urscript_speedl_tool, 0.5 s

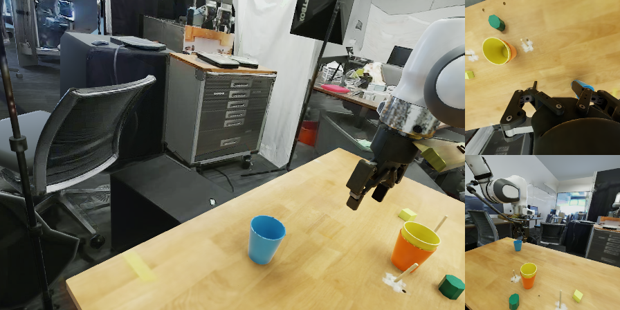R 325 288 465, -3 100 1, -85 -2 -52, 87. Camera 460, 8 44 90, 98 -18 0

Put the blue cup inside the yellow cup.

speedl(in_tool([-0.049, 0.096, 0.001, 0.00, 0.00, -0.17]), a=5)
rq_move(0)
